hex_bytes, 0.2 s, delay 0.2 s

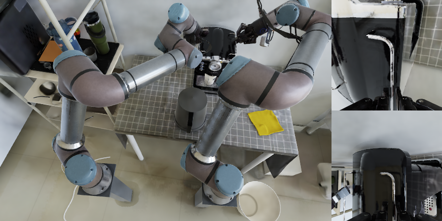R 340 724 818, -67 73 13, 72 68 -14, 14. L 161 723 850, 43 78 45, -90 39 18, 14. Camera 1030, -3 87 49, 100 3 0

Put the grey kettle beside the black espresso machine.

76B7E36F97F98077F98788687EC6A880D8027F9860
